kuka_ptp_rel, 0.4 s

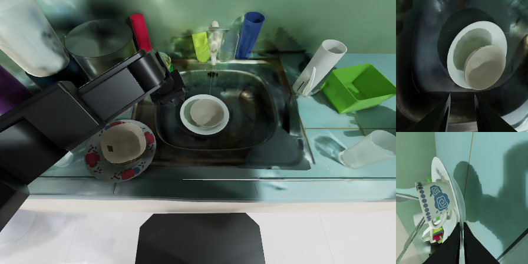R joints 14 45 -46 -58 -106 -6 67, 382 -682 81, 87 19 -45, -44 -10 -89, 4. L joints 47 -21 -59 88 85 69 -56, 592 79 60, 16 -31 -94, 32 -88 35, 32. Torso joints 80. Base. Camera 221 22 511, 49 -2 -87, -1 -100 1

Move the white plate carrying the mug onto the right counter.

R: PTP_REL {A1 -2.23, A2 -0.67, A3 2.02, A4 5.35, A5 0.94, A6 4.39, A7 -0.07}
R: GRIP(0.0)
L: PTP_REL {A1 -0.87, A2 2.64, A3 -0.77, A4 -4.45, A5 -0.69, A6 -2.25, A7 1.75}
L: GRIP(32.1)
